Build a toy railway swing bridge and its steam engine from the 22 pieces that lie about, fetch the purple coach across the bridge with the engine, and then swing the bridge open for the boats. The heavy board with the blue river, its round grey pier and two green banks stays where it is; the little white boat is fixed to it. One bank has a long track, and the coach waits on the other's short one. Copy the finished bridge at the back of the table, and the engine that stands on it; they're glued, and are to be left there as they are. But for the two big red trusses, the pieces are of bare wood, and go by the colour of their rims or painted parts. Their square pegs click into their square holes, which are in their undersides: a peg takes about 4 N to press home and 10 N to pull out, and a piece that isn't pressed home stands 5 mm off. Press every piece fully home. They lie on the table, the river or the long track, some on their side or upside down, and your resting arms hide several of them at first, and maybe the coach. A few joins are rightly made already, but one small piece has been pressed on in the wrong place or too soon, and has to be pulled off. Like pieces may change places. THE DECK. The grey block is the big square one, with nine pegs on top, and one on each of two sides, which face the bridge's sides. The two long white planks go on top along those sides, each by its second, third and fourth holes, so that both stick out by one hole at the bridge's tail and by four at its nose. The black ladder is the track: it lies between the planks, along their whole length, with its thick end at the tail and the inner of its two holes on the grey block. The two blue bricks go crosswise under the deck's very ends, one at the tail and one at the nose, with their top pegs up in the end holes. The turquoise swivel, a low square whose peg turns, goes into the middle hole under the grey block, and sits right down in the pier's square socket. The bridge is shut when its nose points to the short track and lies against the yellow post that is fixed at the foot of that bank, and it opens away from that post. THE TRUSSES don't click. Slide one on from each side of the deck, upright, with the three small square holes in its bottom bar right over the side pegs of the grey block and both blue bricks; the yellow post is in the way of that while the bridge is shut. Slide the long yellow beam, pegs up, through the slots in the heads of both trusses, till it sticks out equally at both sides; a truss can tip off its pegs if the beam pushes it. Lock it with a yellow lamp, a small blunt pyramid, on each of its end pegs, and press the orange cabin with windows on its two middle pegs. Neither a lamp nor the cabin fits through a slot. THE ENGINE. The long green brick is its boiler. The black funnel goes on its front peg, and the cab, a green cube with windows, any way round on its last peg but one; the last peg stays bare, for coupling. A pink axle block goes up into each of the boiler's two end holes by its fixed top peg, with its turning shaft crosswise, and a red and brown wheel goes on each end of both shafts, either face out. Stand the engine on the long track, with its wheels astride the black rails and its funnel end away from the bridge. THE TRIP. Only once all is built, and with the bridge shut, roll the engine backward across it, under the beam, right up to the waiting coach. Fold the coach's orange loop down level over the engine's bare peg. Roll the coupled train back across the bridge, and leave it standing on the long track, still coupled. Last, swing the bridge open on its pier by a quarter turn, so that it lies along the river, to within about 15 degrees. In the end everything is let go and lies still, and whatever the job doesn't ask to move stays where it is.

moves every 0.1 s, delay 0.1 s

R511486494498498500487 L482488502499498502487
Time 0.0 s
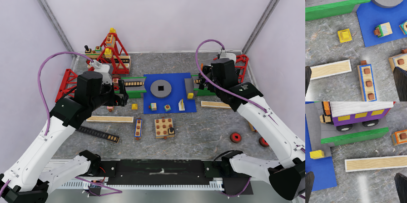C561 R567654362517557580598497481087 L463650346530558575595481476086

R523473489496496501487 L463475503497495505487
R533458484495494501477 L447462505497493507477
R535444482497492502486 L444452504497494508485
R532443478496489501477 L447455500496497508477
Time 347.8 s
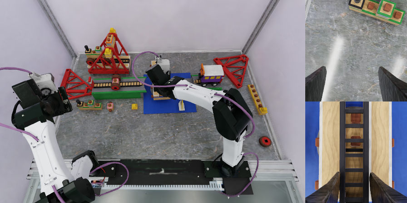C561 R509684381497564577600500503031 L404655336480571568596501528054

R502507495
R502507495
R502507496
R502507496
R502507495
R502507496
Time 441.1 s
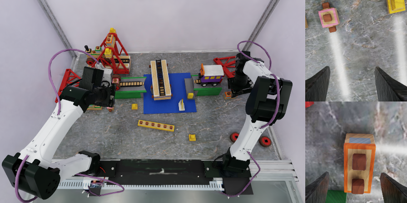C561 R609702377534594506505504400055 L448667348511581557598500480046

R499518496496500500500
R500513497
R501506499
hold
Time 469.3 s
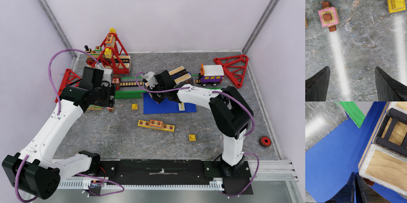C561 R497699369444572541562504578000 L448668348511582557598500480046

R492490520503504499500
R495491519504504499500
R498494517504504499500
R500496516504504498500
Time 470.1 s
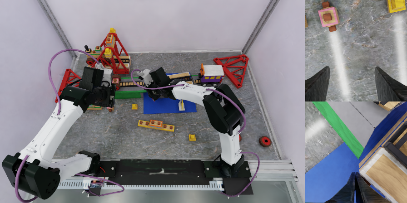C561 R492699373443571541563504578000 L448668348511582557598500480047

R506494515504503498500
R506494514503503498500
R506494514503503498500
R506494513503503498500
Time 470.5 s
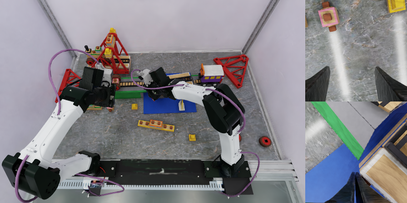C561 R492699373443571541563504578000 L448668348511582557598500480047

R506494513503503498500
R506494512504503498500
R506494512504503498500
R506494512504503499500
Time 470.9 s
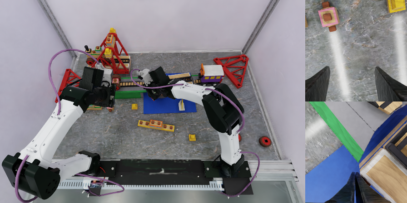C561 R491699373444572541563505578000 L448668348511582557598500480047

R506494511504503499500
R506495511504503499500
R506495511504503499500
R505495511504503499500
R505495506504503499500
R504495501504503499500
R503490497504503499500
R503485492504503499500
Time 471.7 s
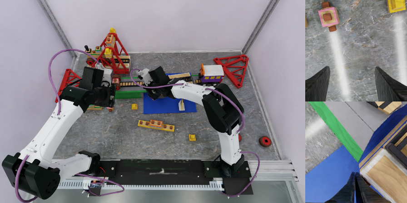C561 R491699373444572541563504578000 L448668348511582557598500480047

R503467492504502500500
R504450492503502500500
R503452492
R498460491501499503500
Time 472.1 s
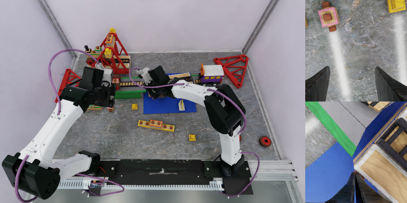C561 R494694375449572546566499575000 L448668348511582557598500480047

R493477485499497504500
R491495476494494503500
R488500472493493503500
R487500472493492503500
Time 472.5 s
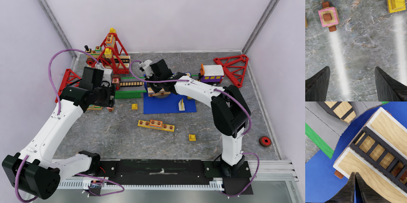C561 R496687379451569553570494572000 L448668348511582557598500480047

R488499474493493503500
R488499477494493504500
R489500481495494503500
R493502488496496503500
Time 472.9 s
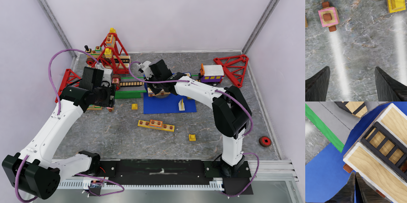C561 R494686375449570549567497574000 L448668348511582557598500480047

R497504494497499502500
R500504498
R501502501
R500499503
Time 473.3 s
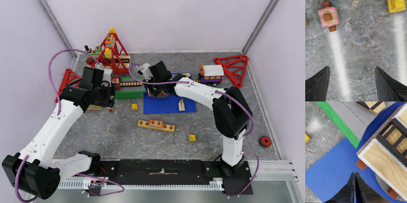C561 R493687372446571545565501576000 L448668348511582557598500480047

R500498504
R500498504
R500498504
R500498504
R500498503
R500498503
R499498503
R500499502
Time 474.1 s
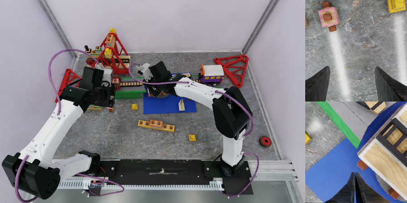C561 R493687372446571545565501576000 L448668348511582557598500480047

hold
hold
hold
hold
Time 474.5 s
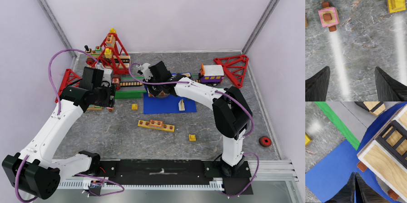C561 R493686372446571545565501576000 L448668348511582557598500480047

R502502499500498499500
R504504499500497499500
R506506498500496499500
R508508496500495499500
R509509496500494499500
R508506497501494500500
R504501498502495500500
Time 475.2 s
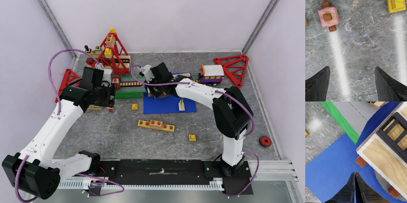C561 R495689371445572544563501577000 L448668348511582557598500480047

R502499499502496500500
R500498499501496500500
R500499499501497500500
R500499498501497500500
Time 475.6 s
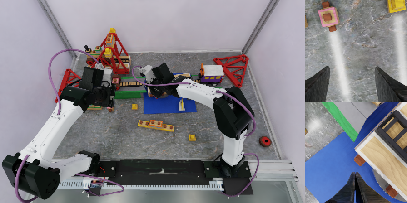C561 R495689371444571543562501578000 L448668348511582557598500480047

R501499499
hold
hold
hold
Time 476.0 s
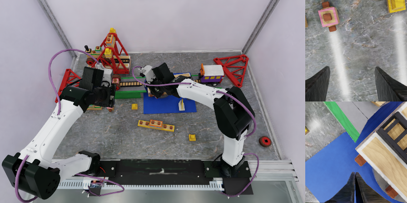C561 R495689371443571543560500580000 L448668348511582557598500480047

hold
hold
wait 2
R499511499
R498520498
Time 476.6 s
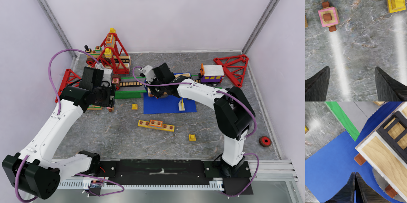C561 R495689371443571542560500580000 L448668348511582557598500480047

R497528498
R495530500
R494524502
R495522505
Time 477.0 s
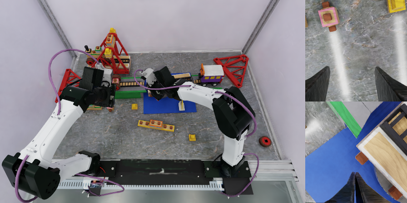C561 R496693371442569543560500580000 L448668348511582557598500480047

R497522506497501498500
R499521507497501498500
R498519508497500498500
R495513510497501498500
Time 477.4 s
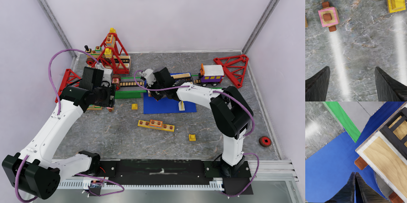C561 R495695371442569544560500580000 L448668348511582557598500480047

R492509511498502499500
R489506510498502499500
R492509505497502498500
R494513505496503497500
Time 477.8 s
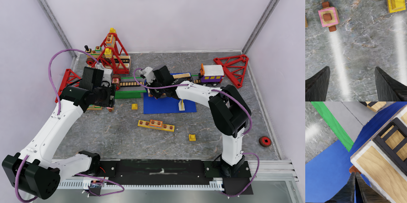C561 R494694374442568545560499580000 L448668348511582557598500480047

R496516506496504497500
R498517507496504497500
R500516506496504497500
R500516505496503497500
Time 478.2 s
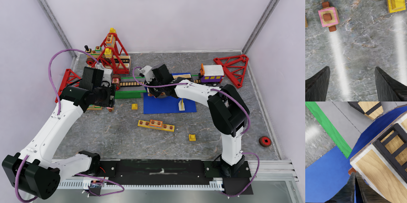C561 R493693376441567545560500580000 L448668348511582557598500480047

R499516503496503497500
R499516503496503497500
R500516503496503497500
R500516503496503497500
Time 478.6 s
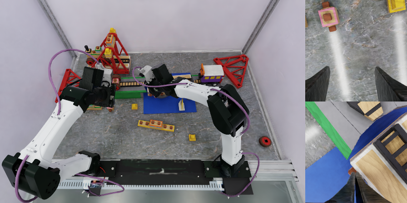C561 R493693376441568545561500580000 L448668348511582557598500480047

R501516502496503497500
R502512500497502497500
R501504500
R500497500
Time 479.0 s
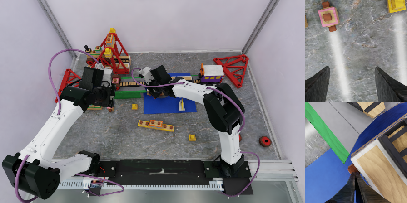C561 R493698376444571544562501578000 L448668348511582557598500480047

hold
hold
R499498500
R499498500
R499498500
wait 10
R499499496
R499499492
R499494487
R499489483
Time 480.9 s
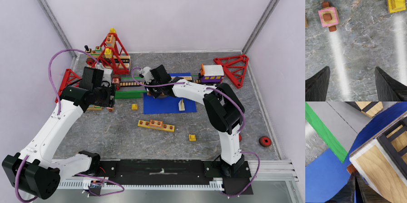C561 R493698376445571544563500578000 L448668348511582557598500480047

R499471484
R499454487
R501459492
R501467496
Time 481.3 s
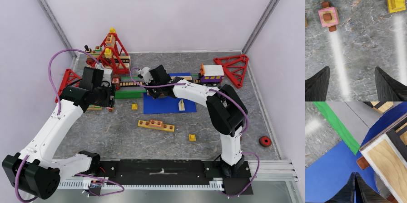C561 R492693373445571543562501578000 L448668348511582557598500480047

R503483495
R504495493
R503496494
R502495495
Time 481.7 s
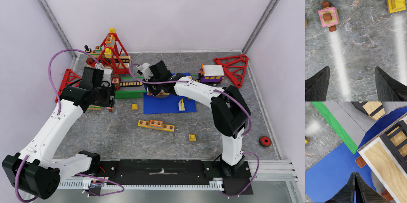C561 R492688374444570544562500578000 L448668348511582557598500480047

R501494496
R500493497
R499493499
R499496500
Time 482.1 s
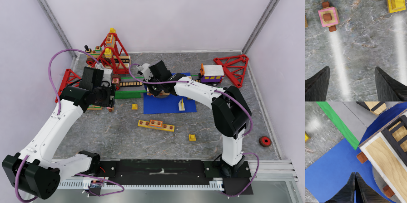C561 R493687372445571544563501578000 L448668348511582557598500480047

hold
hold
hold
L494491509498492499500
L489482517496484498500
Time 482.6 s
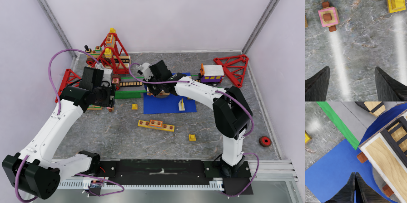C561 R493686372445571544563500578000 L448668348511582557598500481047

L483477525494476497500
L478477527494471497500
L474484522493469498500
L473489519492469498500
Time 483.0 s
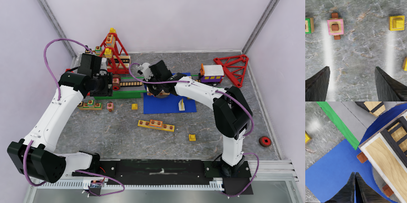C561 R493686372445571544563500578000 L446661357504583555600496499047

L471492519492469498495
L469493519493468499495
L468495519494468499493
L467496518494468499500
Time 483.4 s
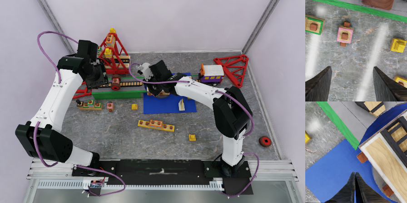C561 R493686372445571544563500578000 L439658365491587549596494527042

L465498518495468500495
L464499518495467500500
L463502516495467501495
L462504515495467501500
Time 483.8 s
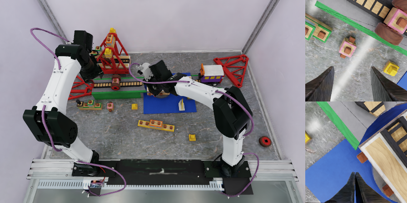C561 R493686372445571544563500578000 L431658374480588542584494553037

L459507513495467502495
L458509512496467502500
L456513511496467503500
L455515510496468503500
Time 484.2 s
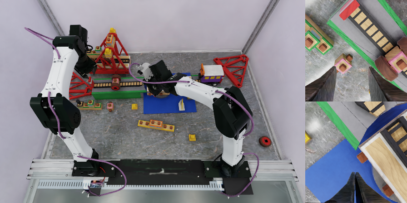C561 R493686372445571544563500578000 L421660381470590533565494576032

L455520508497469504500
L455524506497469504500
L465519500497476504500
L466521501498477504500
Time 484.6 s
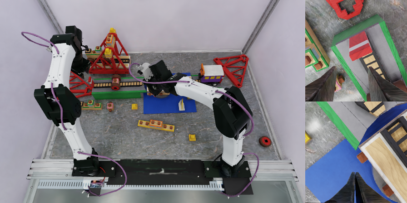C561 R493686372445571544563500578000 L410667386462590521542497591032

L466523501499478505500
L465525502499478505500
L466533503499480506500
L469540502499483506500
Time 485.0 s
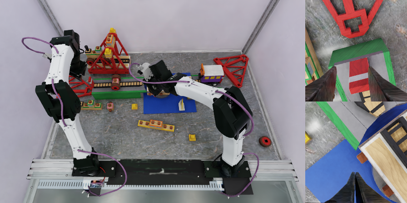C561 R493686372445571544563500578000 L402675387458590513524498597032

L473541501499485506500
L478534498499488505500
L479530499499490505500
L481527498499491505500
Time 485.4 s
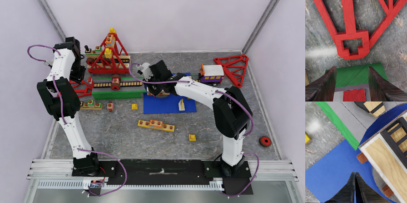C561 R493686373445571544563500578000 L397685389455589508513498599032

L482526497498492505500
L483525495497493504500
L484522494497494504500
L485519493497494504500
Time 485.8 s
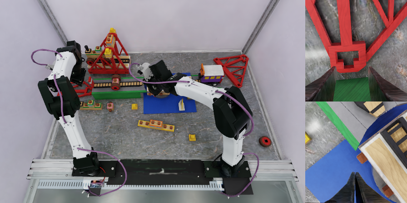C561 R493686373445571544563500578000 L395691390454588507508496600032

L485516492497495504500
L486516492496495504500
L486517491496495504500
L487517490495495504500
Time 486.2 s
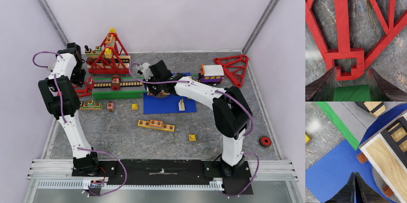C561 R493686373445571544563500578000 L394694391453588507506495600032

L488515489495496504500
L488511489495496503500
L489509489495496503500
L489508489495497503500
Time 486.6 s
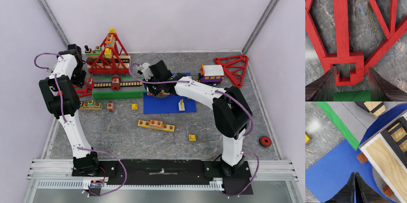C561 R493686373445571544563500578000 L394696391453588506504495600032

L490508489495497503500
L490507489495497503500
L491506490496497503500
L494505491496498502500
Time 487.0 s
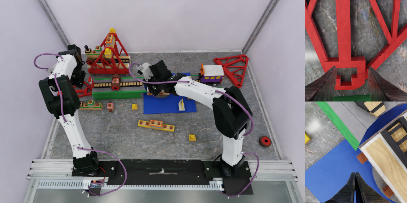C561 R493686373445571544563500578000 L392697390451587505503496600032

L498503493497499501500
L500501496
L501500497
L502500498
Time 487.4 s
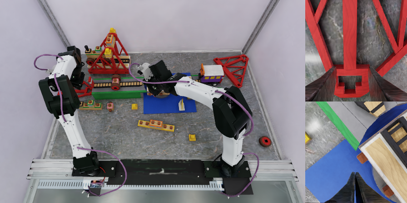C561 R493686373445571544563500578000 L390698389450586502501498600032

L502500498
hold
hold
L501498501
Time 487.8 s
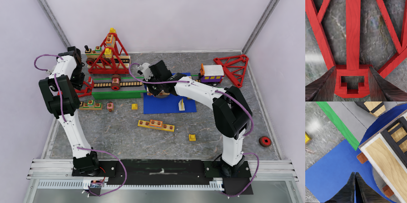C561 R493686373445571544563500578000 L391699388450587501501499600032

L501498502
L501498502
L501498502
L501498502
L501498502
L501498502
L501498502
L501498502
L501498502
L501498502
L498507502
L497513502499500500500
L495518501
L495519500
L494521501
L494520500
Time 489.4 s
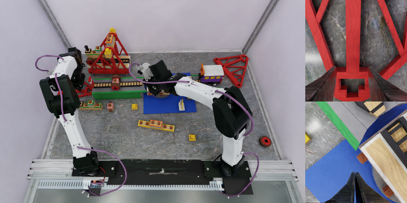C561 R493686373445571544563500578000 L390701388450587501501500600032

L493520499
L493520498
L492520498
L492519498
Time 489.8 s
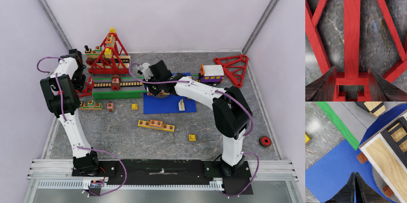C561 R493686373445571544563500578000 L390704388450587501501500600032

L493518499
L494515498
L495513498
L495511497
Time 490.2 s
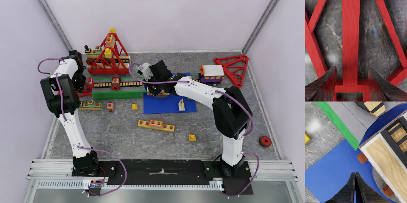C561 R493686373445571544563500578000 L389706389450587501500499600032

L495511497
L495511497
L496511496
L496510496
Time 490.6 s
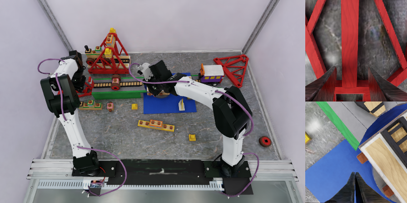C561 R493686373445571544563500578000 L389706389450587501501499600032

L498507498
L499502501
hold
L501498501
